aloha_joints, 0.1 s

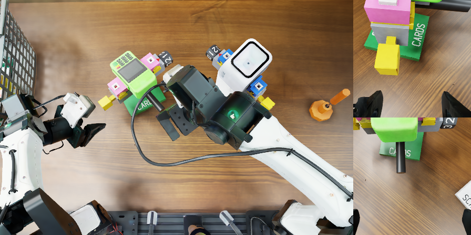R joints 48 89 86 -56 6 9, 272 24 235, 41 31 -86, 61 -79 1, 102. L joints 30 81 48 -49 47 71, 278 266 126, 47 -58 -67, -74 -67 6, 56. Camera 30 32 906, 30 1 -95, 0 -100 -1
[0.523, 1.409, 0.844, -0.853, 0.817, 1.246, 0.55, 0.837, 1.555, 1.495, -0.981, 0.104, 0.151, 0.99]

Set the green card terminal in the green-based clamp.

[0.573, 1.302, 0.890, -0.987, 0.856, 1.342, 0.55, 0.846, 1.467, 1.418, -0.993, 0.108, 0.170, 1.00]
